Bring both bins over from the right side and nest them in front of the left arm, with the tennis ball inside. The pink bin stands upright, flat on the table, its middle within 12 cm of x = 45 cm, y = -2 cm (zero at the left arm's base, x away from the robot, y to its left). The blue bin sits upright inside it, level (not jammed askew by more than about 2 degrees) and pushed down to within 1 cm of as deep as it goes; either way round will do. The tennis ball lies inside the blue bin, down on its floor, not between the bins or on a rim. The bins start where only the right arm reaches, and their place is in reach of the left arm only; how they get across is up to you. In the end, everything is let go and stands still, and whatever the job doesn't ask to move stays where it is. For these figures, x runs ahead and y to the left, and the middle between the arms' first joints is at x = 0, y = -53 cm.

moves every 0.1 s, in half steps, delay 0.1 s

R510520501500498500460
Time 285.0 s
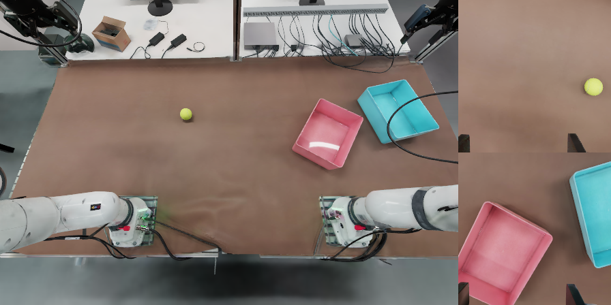C570 R655616386500600493600499494084e642568275 L371605378499600507598500521085e378567259

R520538502500498500460
R541578504503494499460
R561612505503490497472
R577638501504484495487
R585650495504480493495
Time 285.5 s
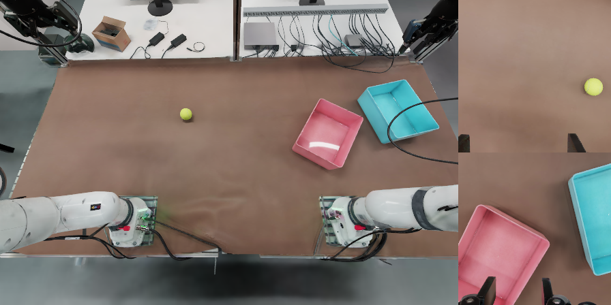C570 R661629388501600493600499496038e643568275 L371605378499600507598500521085e378567259

R587652491506478494500
R583650490507476492500
R583646490507474492500
R582646492509474492500
R581646496509474492500
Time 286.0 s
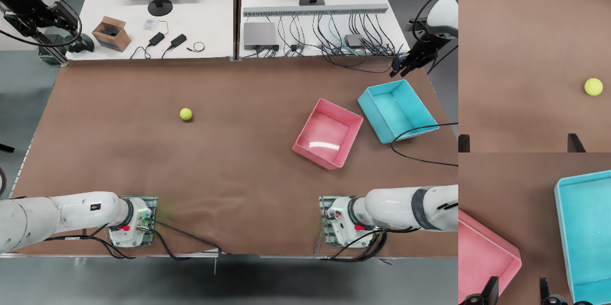C570 R675656388505600496600496507038e645569275 L371605378499600507598500521085e378567259

R582648498507476492500
R582646500506478494500
R579642504504480493500
R568614504504484495500
R555590505503488497500
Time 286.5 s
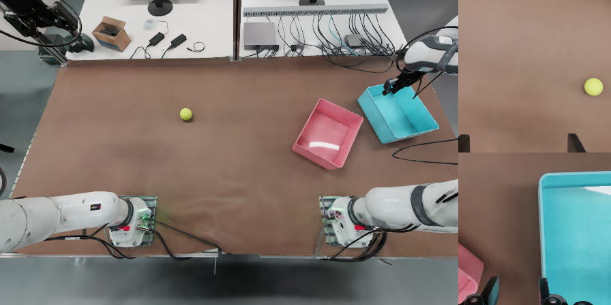C570 R690686388508600501598492519038e648571282 L371605378499600507598500521085e378567259

R534548504503490497500
R520518504503492497500
R510500503503494499500
R506492502
R506492502
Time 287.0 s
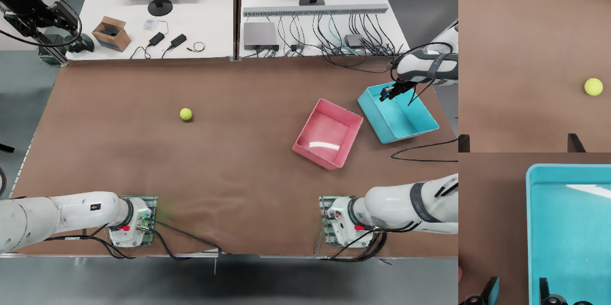C570 R693693388509600501597491521038e650573287 L371605378499600507598500521085e378567259

R506492502
R506492502
R506492502
R504492499
R503492499
R501492498
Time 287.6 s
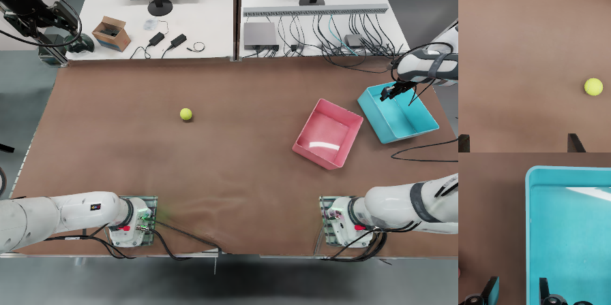C570 R694693389509600502597491523038e650573287 L371605378499600507598500521085e378567259

R501492498
R501492498
R501494498
R501496496
R501498496
R499500496
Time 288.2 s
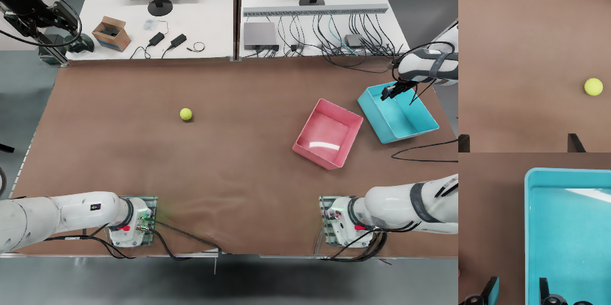C570 R694692389509600503597491523038e650573286 L371605378499600507598500521085e378567259

R499502496
R499502496
R499502496
R499502496
R499502496
R499502496
R499502496
R503522482
R510540469
R516570455
R522592448
R521598460
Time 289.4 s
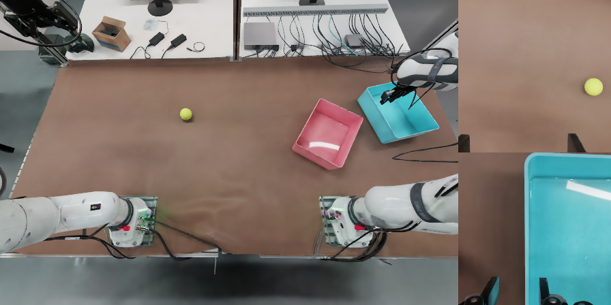C570 R696699384509600502597491523038e651573287 L371605378499600507598500521085e378567259

R517598478
R512586495
R510574507
R509564511
R508558513
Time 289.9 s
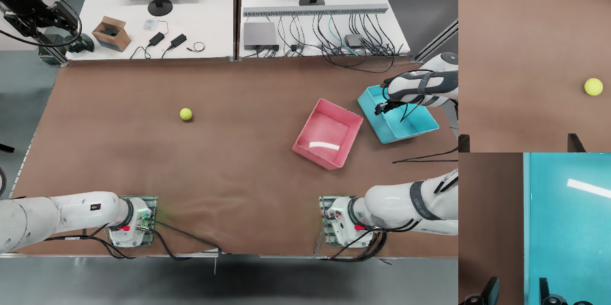C570 R698712379509600502597491523038e653575290 L371605378499600507598500521085e378567259

R508542513
R507528513
R507518513
R507512513
R507510513500500500462
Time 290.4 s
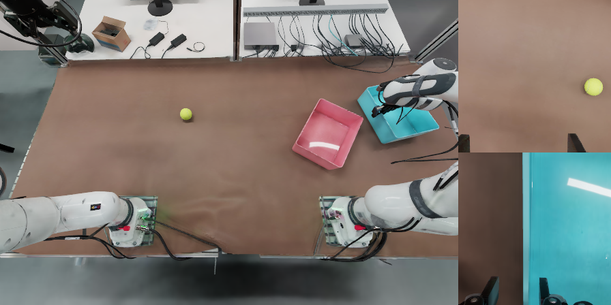C570 R698717379509600502597491524038e654577294 L371605378499600507598500521085e378567259

R505510512500500500462
R505510512500500500464
R505510512500502500480
R503512511500502500495
R503512511500502500495
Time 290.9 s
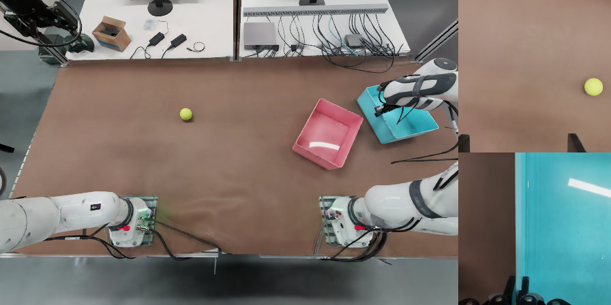C570 R698716380509600502597490524005e654577293 L371605378499600507598500521085e378567259

R503512511500502500495
R503512511
R503512511
R503512511
R503512511
R503512511
R503512511
R503512511
R503512511
R503512511
R503512511
R503512511
R503512511
R503512511
R503512511
R503512511
R503512511
R503512511
R489490509
R477468507500506500495
R448422505497512501495
R423376499497520501495
R402330492497528503495
R392300485499534504495
R381296473499540504495
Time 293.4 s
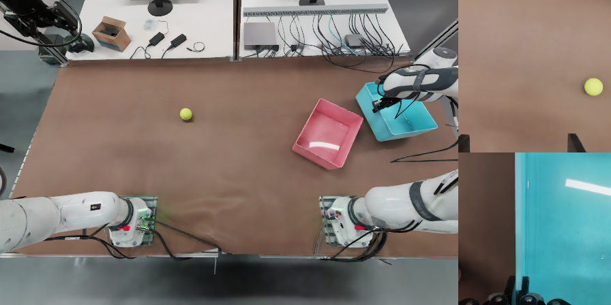C570 R689706381507600498599493515005e650574289 L371605378499600507598500521085e378567259

R375308465497544503495
R357338462496548505495
R344364462496552507495
R327396463496554507495
R319418462495554509495
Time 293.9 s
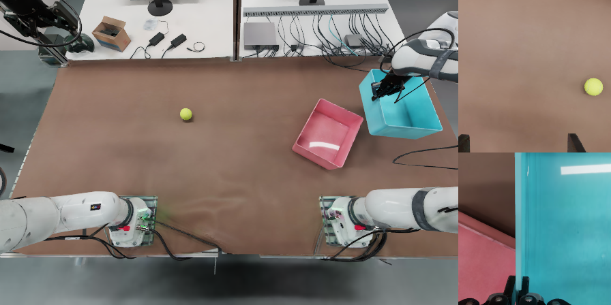C570 R664678378503600494599496488005e643568271 L371605378499600507598500521085e378567259

R313442460495550509495
R314458459497548510495
R314466457498542508495
R316472453498540506495
R328480448498534506495
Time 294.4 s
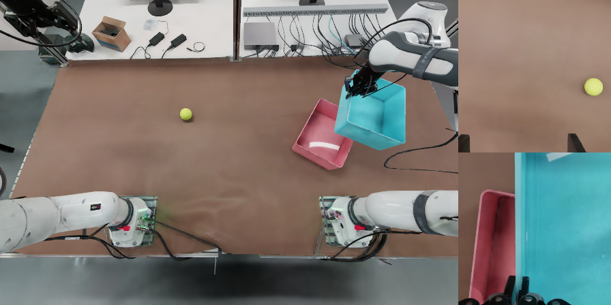C570 R628672375496600492592501461005e639567267 L371605378499600507598500521085e378567259

R340486450499530504495
R385500458501522503495
R427514467501516503495
R467510477502510501495
R491502482501508503495
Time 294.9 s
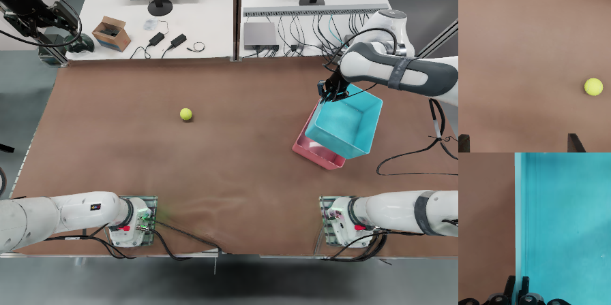C570 R603674370493599491587502450005e636567266 L371605378499600507598500521085e378567259

R498494487502508501495
R497488489501506503495
R497486489501506503495
R497486489499506502495
R497486489500506500495
R497486489500506500495
R497486489500506500495
R497486489500506500495
R497486489500506500495
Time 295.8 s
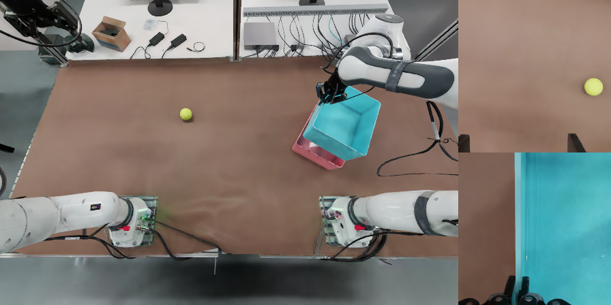C570 R602676369493599491586502449005e635567266 L371605378499600507598500521085e378567259

R497486489
R497486489
R497486489
R499488489
R501492490
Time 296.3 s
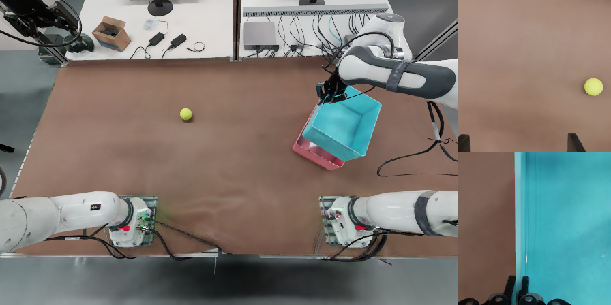C570 R602675369492599492585502447005e636567265 L371605378499600507598500521085e378567259

R500496492
R502502494
R501504498
R500504500
R500504500
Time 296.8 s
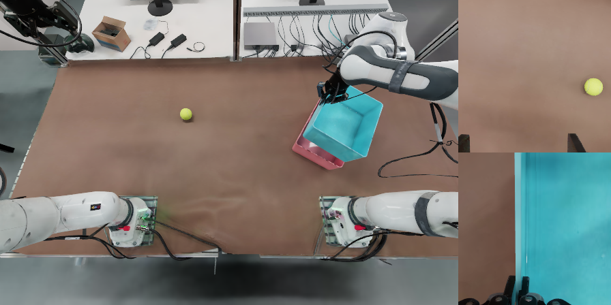C570 R602674368493599492585502447005e636566264 L371605378499600507598500521085e379567259

hold
R500516500 L512522502
R498528499 L525544506
R497540501 L551588512500504500500
R496550505 L576624513
R500550508 L594652513498504499500
R504548508 L602664509496504499500
R510544509 L603664507497506497500
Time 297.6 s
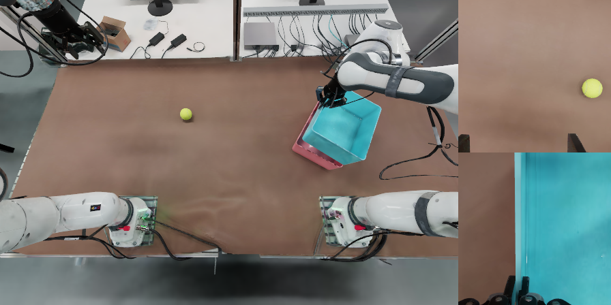C570 R603679365493599491585501447005e636566264 L381623382498600506598501517085e380567260

R516540509 L600662508497506497500
R510542514499500497495 L601662513497508497500
R504546520495500494495 L601662513497508495500
R499552525493498489495 L602662515497508495500
R494558527490498484495 L602662517495506496500
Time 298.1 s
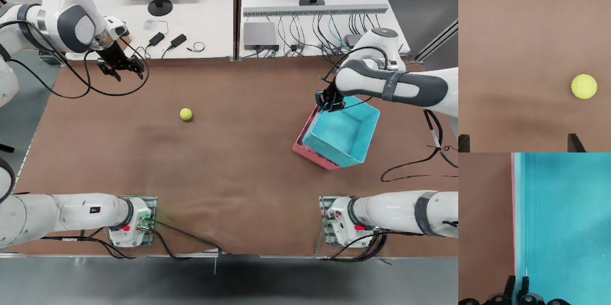C570 R603683364493599490584500446005e635567265 L399655384498600504599502510085e382568265

R497556535493498483495 L602660517495506496500
R502550540494498486495 L600660521497506497500
R506546542497498489495 L597660524496506499500
R508542540499498489495 L595662524497506501500
R507548532506498487495 L590658526497506503500
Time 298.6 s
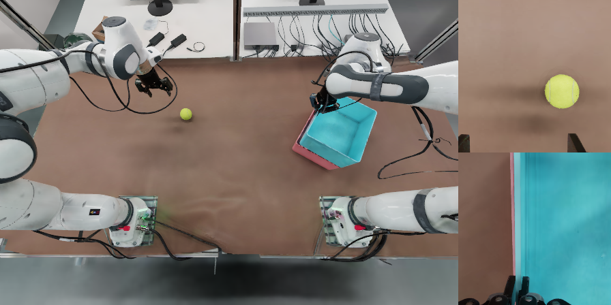C570 R602689365499599487584493446005e634568272 L417685387501600501600499504085e384572281

R503556524511498485495 L590656528499506504500
R497562516513498485495 L577628528
R494568506512496487495 L564600530
R497570503509496490495 L539556529
R496576501506498494495 L519520525
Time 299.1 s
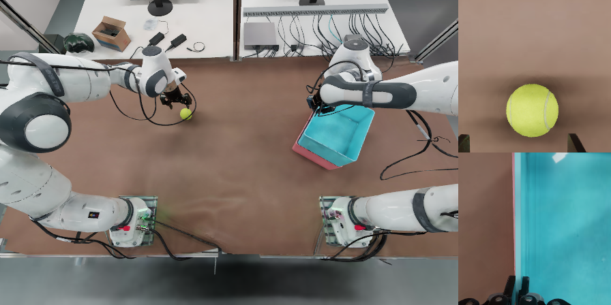C570 R603695368506600493584491446005e634569275 L432712388501600499600499500085e389581298

R494576498 L505498523
R493578496 L498488518
R492568493 L498488514
R492558491 L497490510
R493556489 L497492510
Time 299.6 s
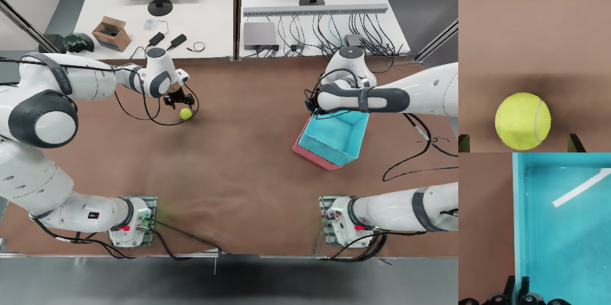C570 R603699369507600496583492445005e633569277 L434715390502600499600498500085e389583301

R493556489 L497492510
R493554489 L497492510
R493554489 L497492510
R493554489 L497492510
R493554489 L498494508
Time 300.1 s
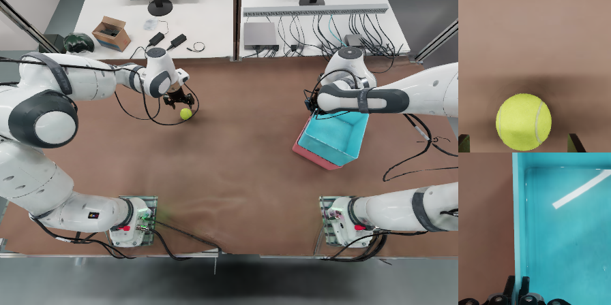C570 R603699369508600497583492445005e633569277 L434714390501600499600499500085e389583301

R493554489 L499496502
R493554489
R493554489
R493554489
R493554489
R493554489
R500500500500500500494 L500500500
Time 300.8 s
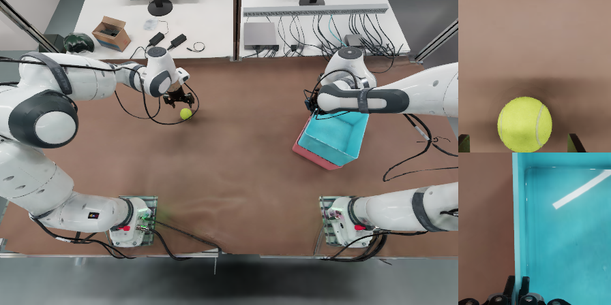C570 R603699369508600497583492445005e633569277 L434714391500600500600500501085e390583301

L500500500
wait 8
R500492500
R501484503503500499494
R501476503508500496494
R501470503513500493494
R503464503516500490494
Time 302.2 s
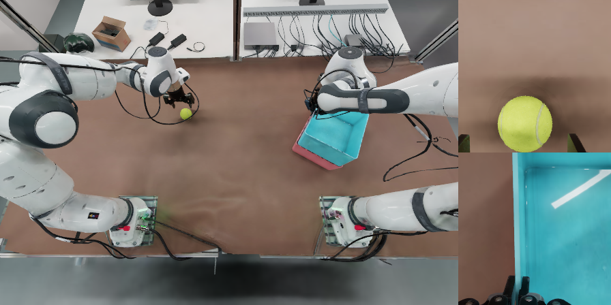C570 R603699369508600497583492445005e633569276 L433714391500600500600500501085e390583301

R503462503518498489494
R505464504521498488494
R507466504521498488494
R506472506516496490494
R506478506512496495494
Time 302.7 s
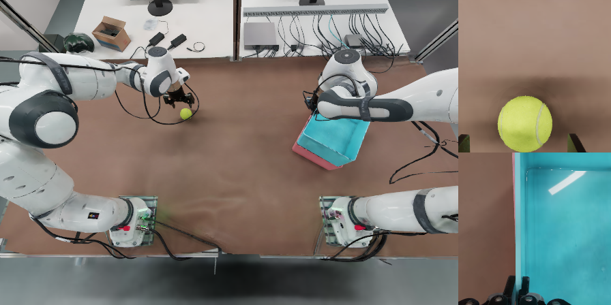C570 R602695369514599505582491443005e633568272 L433714391500600500600500501085e390583301

R506484508509496499494
R507486511507496498494
R507488511507496498494
R507488511505496497494
R507488511505496497494
R507488511505496497494
R507488511505496497494
R507488511505496497494
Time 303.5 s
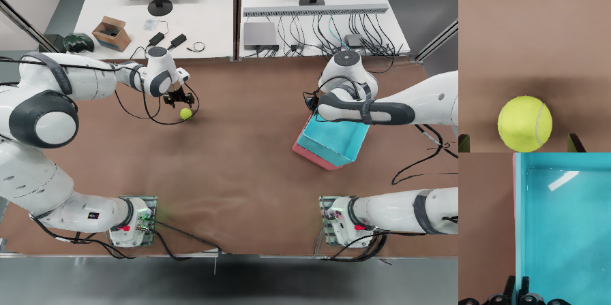C570 R602694369515599507582491443005e633568270 L433714391500600500600500501085e390583301

R505488510505498497494
R506490508
R505492504
R506494502
R504496501
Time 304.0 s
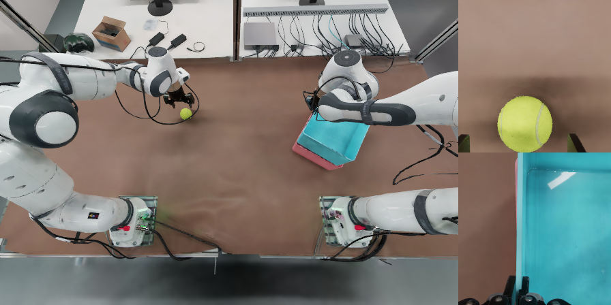C570 R602693370516598509582492444005e633567270 L434714391500600500600500501085e390583301

R504496501
R504496501
R504496501
R504496501
R504496501
R504498499
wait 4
R502498501500496500495
R501496503500492500495
R501496504500492500495
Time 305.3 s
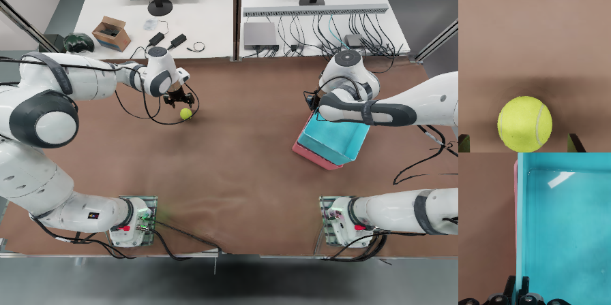C570 R603693370516598509582492444005e633567269 L434714391500600500600500501085e390583301

R499496504500492500495
R499502502500492500495
R499508502500492500495
R499512502500494500495
R499514502
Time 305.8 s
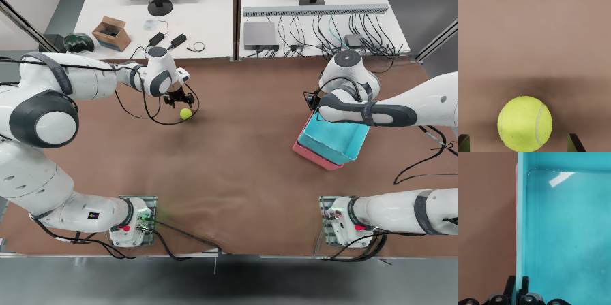C570 R603692370517598510583492445005e633567269 L434714391500600500600500501085e390583301

R499518502502496501495
R497524501
R496530501504496499495
R494534500505498497495
R492538500
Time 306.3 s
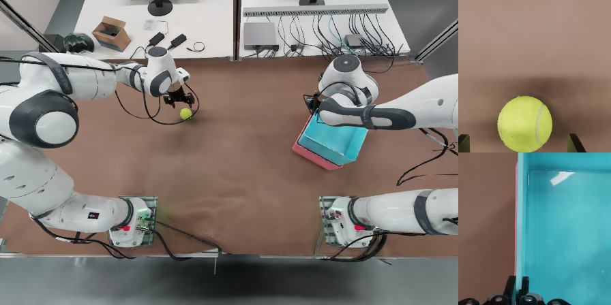C570 R604695369517598513584492446005e633567269 L434714391500600500600500501085e390583301

R490540499
R491546501501500498495
R491550503
R490554505
R490554505
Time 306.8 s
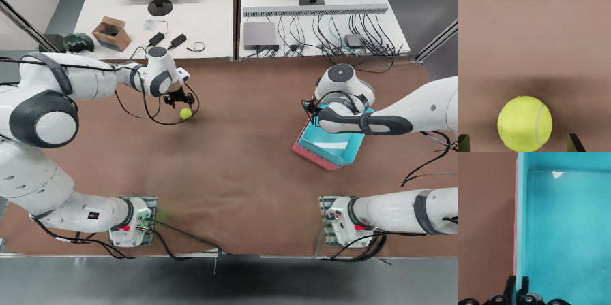C570 R603699368520597516584492447005e633568270 L434714391500600500600500501085e390583301

R492552506
R492548506
R494536506
R496528507
R498520508
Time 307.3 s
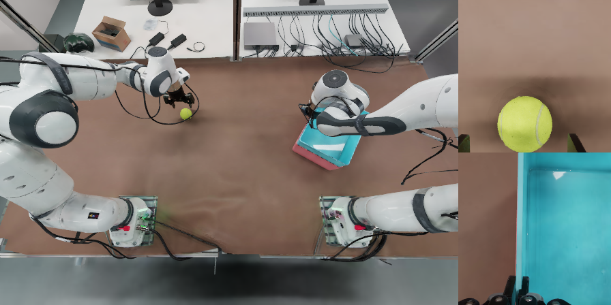C570 R602705368520597516584491447005e632569275 L434714391500600500600500501085e390583301

R498518508
R498518508
R498518508
R498518508
R498516508
R498512508
R498510508
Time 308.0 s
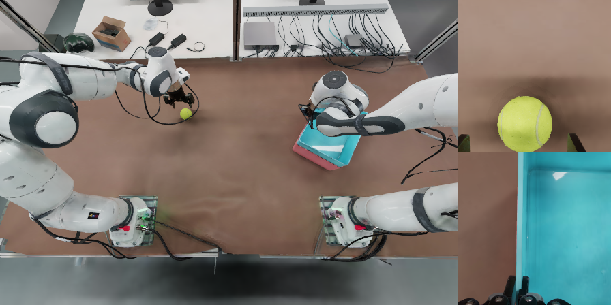C570 R602706368519597516584492447005e632569276 L434714391500600500600500501085e390583301

R498510508
R498510508
R498510508
R498510508
R498510508
R498510508
R498510508
R498510508
R498510508
R498508508498502499540 L503520499
R498508508498502499540 L504538499
R498508506498502499540 L504558499
R495506503498500499533 L506572502
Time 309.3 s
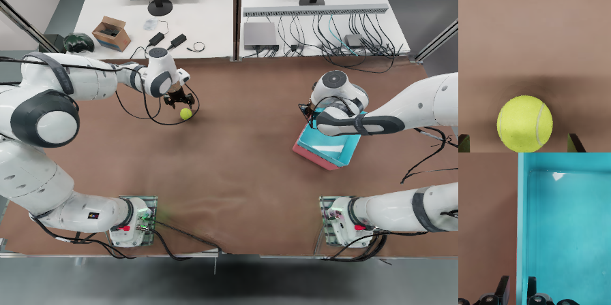C570 R603706369520597515584492447024e632569277 L434716391500600499600500501085e390584302

R494510498490500505520 L505580504
R492512498482502509507 L503580505
R493516496472502516500 L503572505
R491520495464500520500 L504562508
R490526497467498519500 L504538508
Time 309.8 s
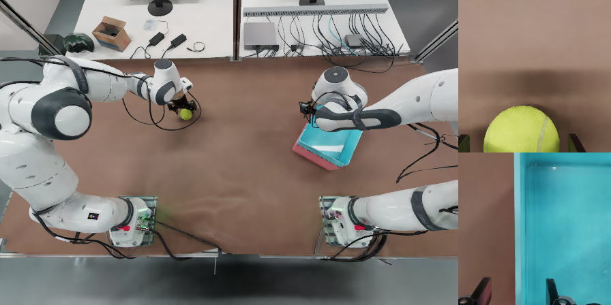C570 R604709369515599506583491445050e632571281 L434730390500600498600500500085e391590308

R490534497474498515500 L503520509
R489538495482498511500 L503506509
R488540490487496508500 L501498509
R487528489491496508500 L501498509
R486514491494496506500 L502500507
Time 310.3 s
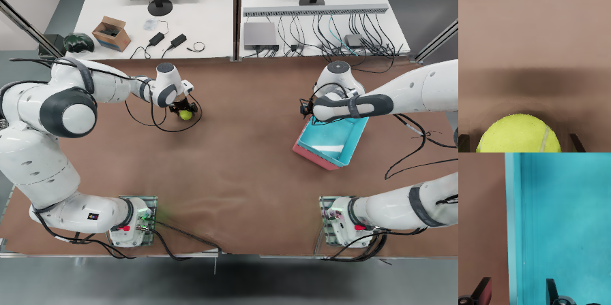C570 R605715370511599496583489445050e633573288 L434733390500600498600500500085e392592310

R487502496498496508500 L500500506
R487496496498496506500 L501500504
R487496496498496506460 L501500504504496501460
R487496494498496506460 L501500504504496501460
R487496494498496506460 L501500504504498501460
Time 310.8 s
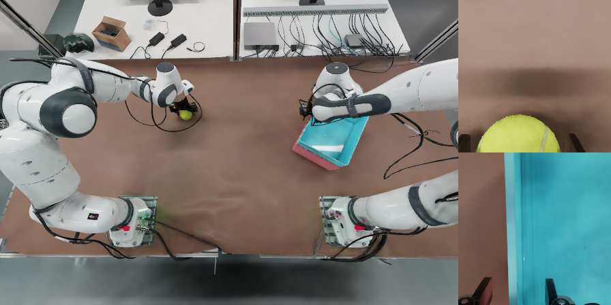C570 R605716370511599495583489445041e633574289 L434733390500600499600500500076e392592310

R487496494498496506467 L501500504504498501460
R487496494498496506483 L501500504504498499460
R490496491496496505490 L501500504504498499460
R490496491496498505491 L501500504504498499460
R490496491496498505491 L501500504
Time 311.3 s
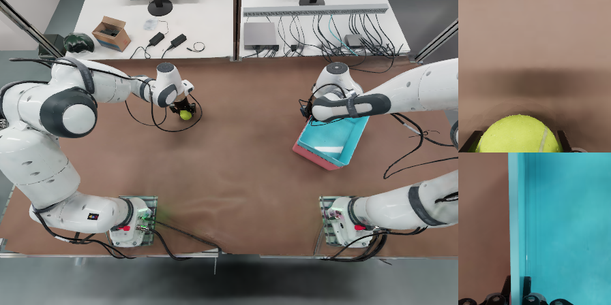C570 R604716370510599496583489446008e633574289 L434733390500600499600500500066e392592310

R490496491496498505491 L501500504
R490496491
R490496491 L497502497
R490496491 L497502495
R490474491 L497480495
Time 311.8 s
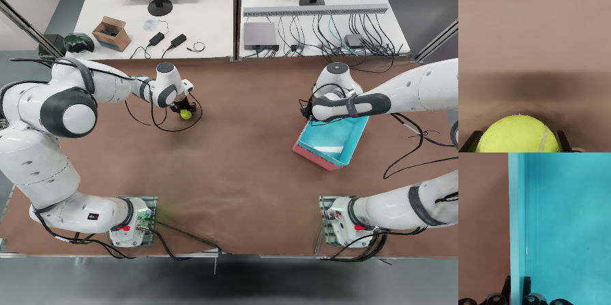C570 R604716370510599496583489446008e633574289 L435733392500600501600500500066e392591310

R492454491 L497454495
R492414491 L507416490
R494376494 L517380484
R482350492 L544376468
R471336487504498495491 L566386456
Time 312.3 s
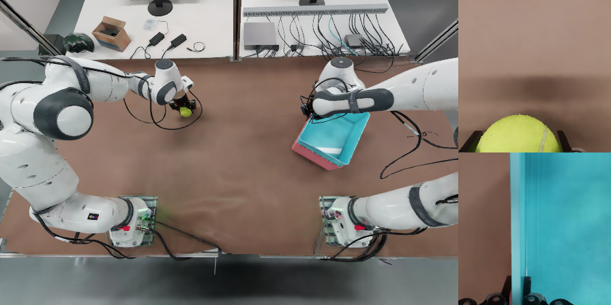C570 R602710370506600493584491446009e633573286 L436725393500600502600500500066e392589307

R445364481504498495491 L587422443494498498490
R424400474 L598454436494498498490
R410444474 L603478434492498498490
R403476476 L604488436492498498490
R402494480501504496491 L593490445492498498490
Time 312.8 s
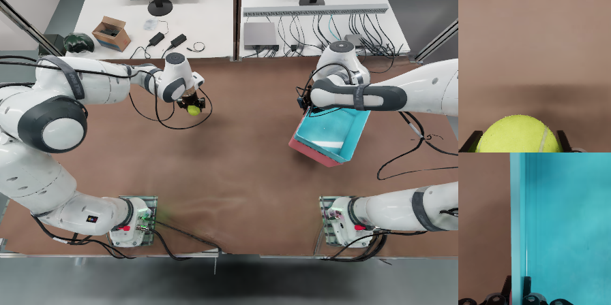C570 R590694368507600495585492449008e631569277 L452714385499600503600501500066e396584300

R402502484499506496491 L581490454492498498490
R412504493501506496491 L553490472494498498490
R420502500502504494491 L529490486494496498490
R451494510504504495491 L514494496494496498490
R476488516504504493491 L507494498492498498490
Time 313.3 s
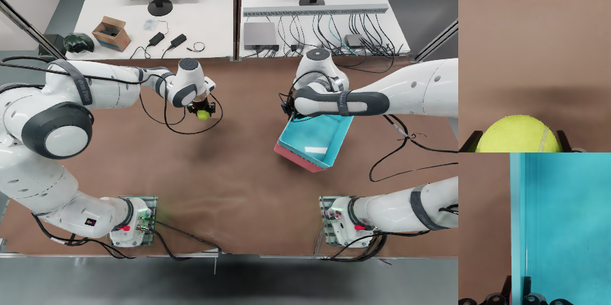C570 R573698362505600493585492448008e628571281 L463714379499600503600501500066e400584298

R497482518506504494491 L505494497492498498490
R505478516507504492491 L505494497492498498490
R508476515507504492491 L505496497492498498490
R508476515507504492491 L505496497492498498490
R508476513507504492491 L505496497492498498490
R508476513507504492491 L505496497492498498490
R508476513507504492491 L505496497492498498490
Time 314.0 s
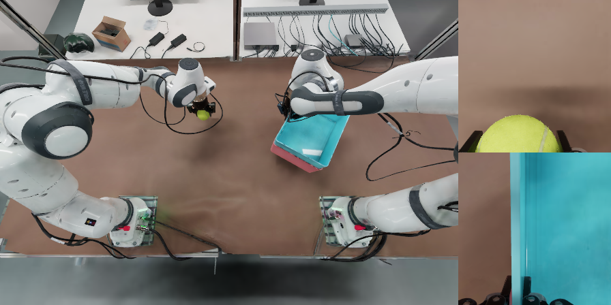C570 R570699363505600492585492449008e627572284 L463713379499600503600501500066e400584299

R508476513507504492491 L506496500494498498490
R508476513507504492491 L507496498
R508478509504504493491 L507498498
R506482502 L508500496
R503488497 L506500494
